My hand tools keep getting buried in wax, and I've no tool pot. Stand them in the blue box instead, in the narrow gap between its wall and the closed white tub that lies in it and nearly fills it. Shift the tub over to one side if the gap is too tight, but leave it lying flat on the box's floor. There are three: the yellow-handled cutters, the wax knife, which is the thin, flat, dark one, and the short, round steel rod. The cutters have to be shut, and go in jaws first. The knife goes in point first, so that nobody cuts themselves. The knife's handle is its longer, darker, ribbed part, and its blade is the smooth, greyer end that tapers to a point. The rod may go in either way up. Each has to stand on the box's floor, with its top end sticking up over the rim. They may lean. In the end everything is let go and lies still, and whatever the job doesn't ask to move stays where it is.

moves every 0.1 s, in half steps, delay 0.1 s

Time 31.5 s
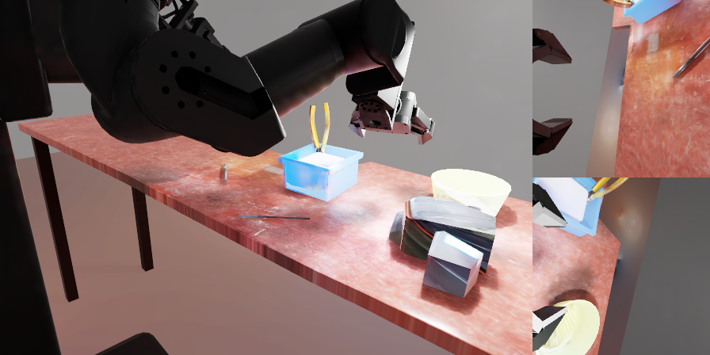C521 R557545429535561571590499456094e474509335 L472523499548574547422511562071e376461518

R425508518496486502500
R449506512496490502500
R449506514498490502494e503488476
R437506517498488500494e501486472
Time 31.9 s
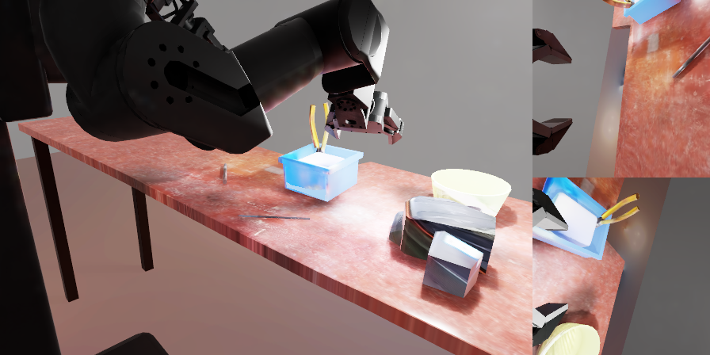C521 R545546433529562573593499463088e472508332 L472523499548574547422511562071e376461518

R425512518496484502500
R447508514498490502500
R449506512498490500494
R437508515496488500494
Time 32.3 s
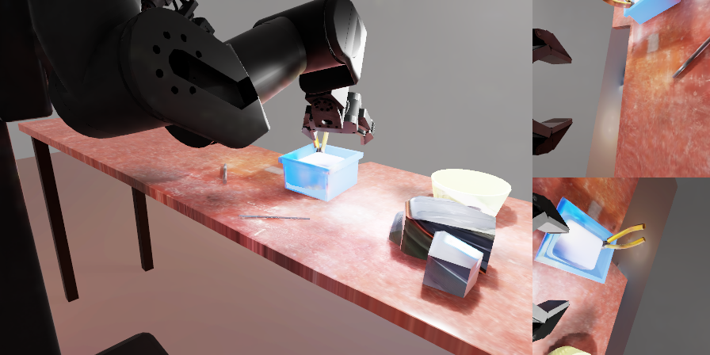C521 R533548436523564574596499471082e472506328 L472523499548574547422511562071e376461518

R425510520496486502495
R447508514498490502500
R449508514498490502494
R439508517498488500494
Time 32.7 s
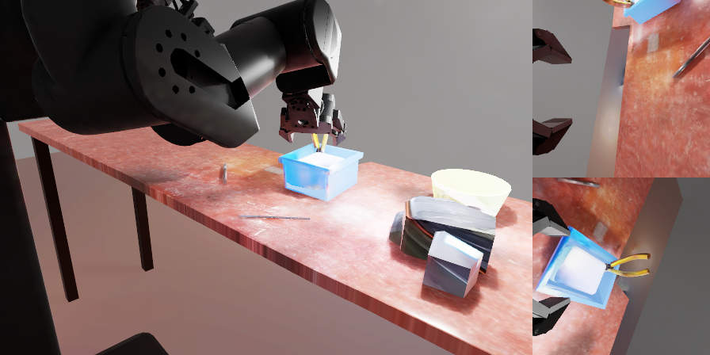C521 R522549439516565574598499479076e471505327 L472523499548574547422511562071e376461518

R425510520498486502500
R447508512498490502500
R449508512498490502494
R439514515498488500494
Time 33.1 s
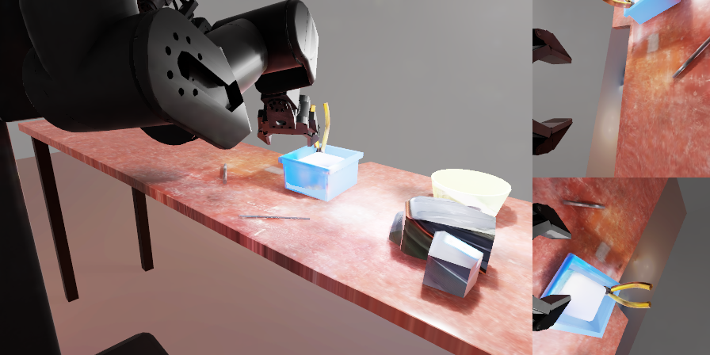C521 R510551442510567574599500487071e470505326 L472523499548574547422511562071e376461518

R427516521498486502500
R449512512498490502500
R453514512498490500494
R443520515496488500494
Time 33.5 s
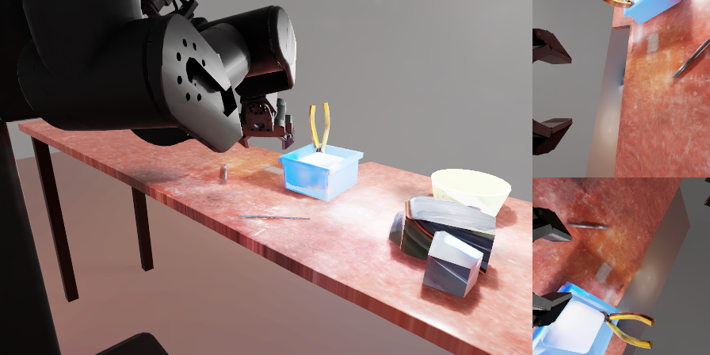C521 R498554445504568574600500495065e470505327 L472523499548574547422511562071e376461518

R433522519496486502500
R455514514498490500500
R463514512498494500495
R465514512498494500495
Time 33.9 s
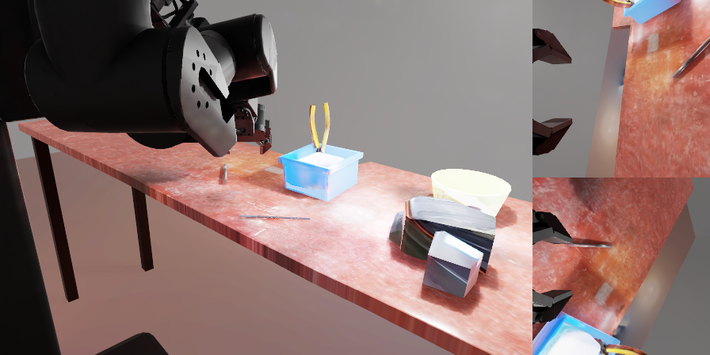C521 R488557448498569572600500502060e471506328 L472523499548574547422511562071e376461518

R465512510500492502500
R474510507
R480508505498496500500
R484506505
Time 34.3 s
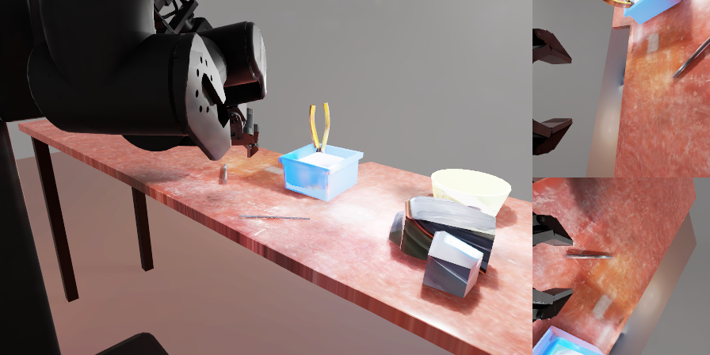C521 R482560449495570571600501506057e471506329 L472523499548574547422511562071e376461518

R488504505
R486506505500496500500
R486506505
R488504503
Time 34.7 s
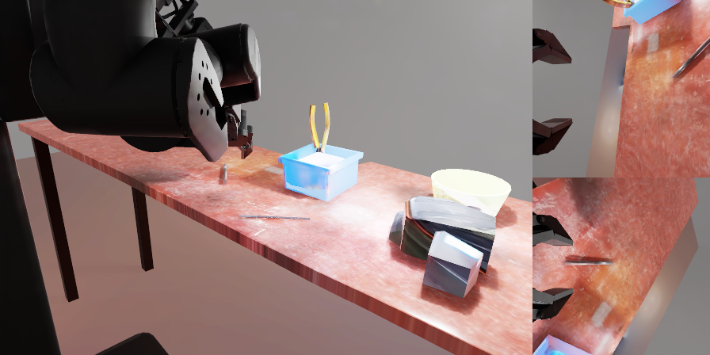C521 R479560450493570571600501508057e470507330 L472523499548574547422511562071e376461518

R490504504
R494502502
hold
hold
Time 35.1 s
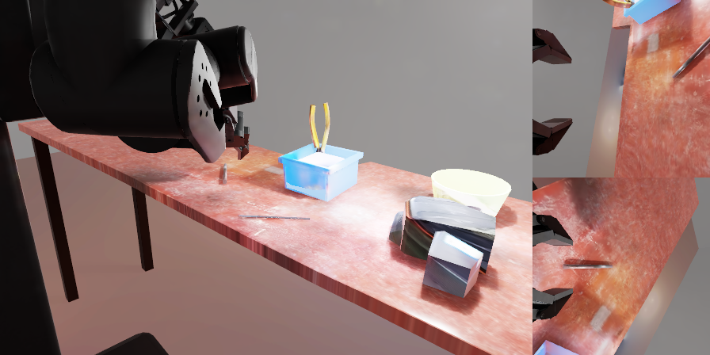C521 R478561451493570571600501508057e470507331 L472523499548574547422511562071e376461518

hold
R500510508500498500494
R497518514500498500494
R497528524500500500489
R497536528500502500491
R499526518500500500495
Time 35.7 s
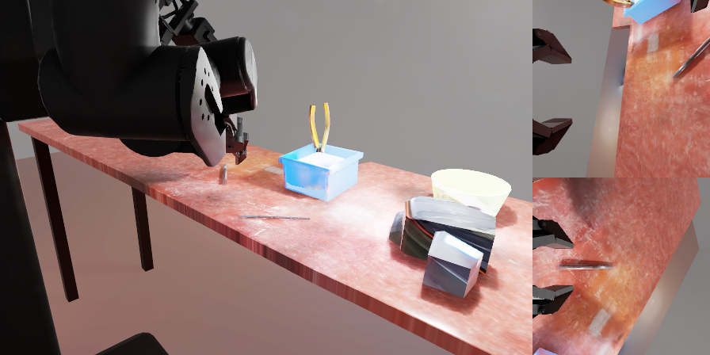C521 R477566455493570571600501508045e470509334 L472523499548574547422511562071e376461518

R499522514500500500492
R499524516500500500493
R497524516500500500495
R499518512e515506513
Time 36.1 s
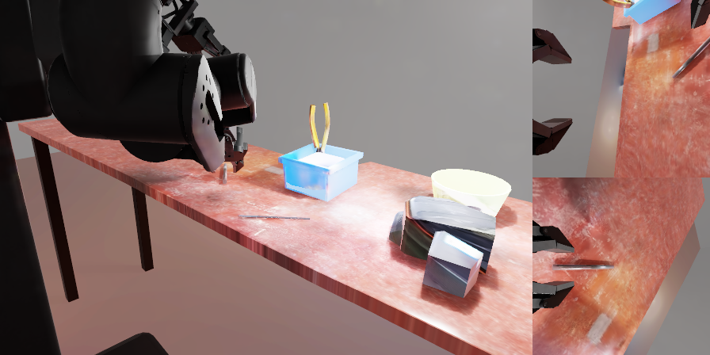C521 R477571457493570571600501508038e470510337 L472523499548574547422511562071e376461518

R500512508e518504509
R502510506
R500512506
R500514506
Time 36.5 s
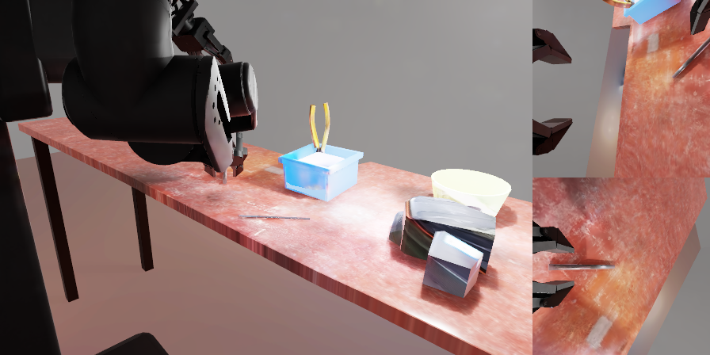C521 R477574458493570571600501508037e472511339 L472523499548574547422511562071e376461518

R500510504
R500508504
R500508504e516502505
R500504504500500500463e516502503
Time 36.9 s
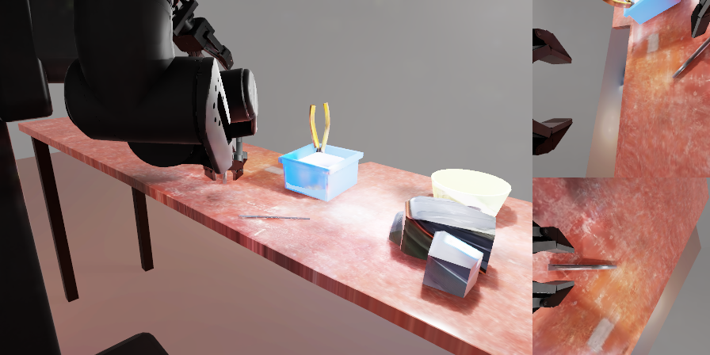C521 R477576459493570571600502508037e472511340 L472523499548574547422511562071e376461518

R502502502500500500463
R500500500500500500476
R502500500500500500492
R502500500500500500492
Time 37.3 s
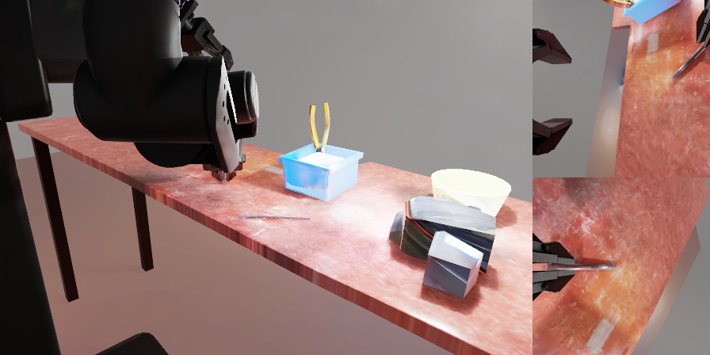C521 R477576459493570571600501508009e474511340 L472523499548574547422511562071e376461518

R502500500500500500492
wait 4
R500488500
R500474500
R506454500498496496492
R510446498496490492492
R522438505495484486492
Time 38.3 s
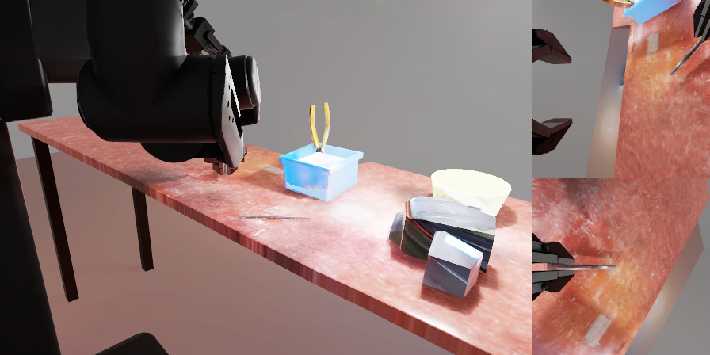C521 R478569458493572569599499511009e478511340 L472523499548574547422511562071e376461518

R532440504493480480492
R540446506491476476492
R540456504489472473492
R544460508491472472492
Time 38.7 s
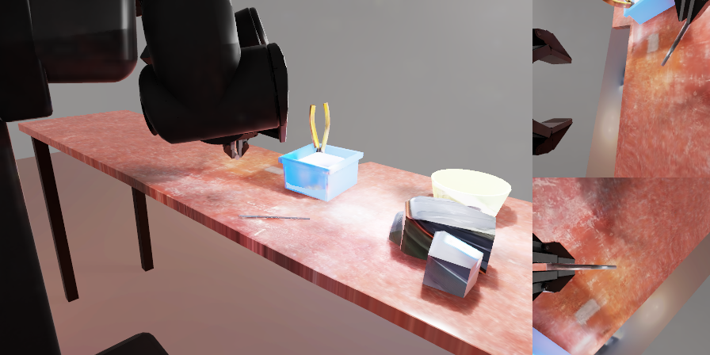C521 R486560458494579561595486528009e492510344 L472523499548574547422511562071e376461518

R546464506489472471492
R544466504489472471492
R546462504489472471492
R544460502487472473492
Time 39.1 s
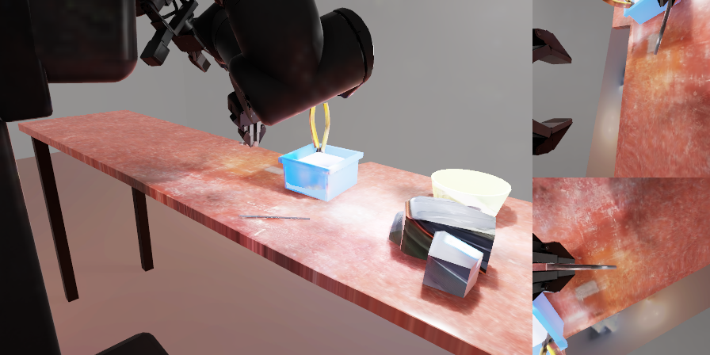C521 R494554457498585553583472548009e511504353 L472523499548574547422511562071e376461518

R546456504489472471492
R548456504489472471492
R546458502489472471492
R548458504489472471492
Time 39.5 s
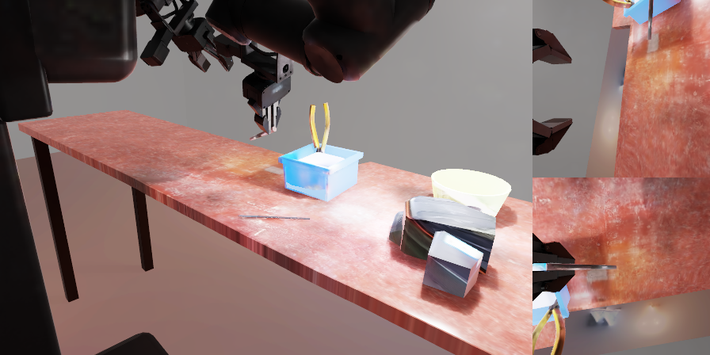C521 R504546457505589545565463566009e528492362 L472523499548574547422511562071e376461518

R546462502487472471492
R548464502489472469492
R548468500489470471492e539438516
R546474498487472471492e532444510
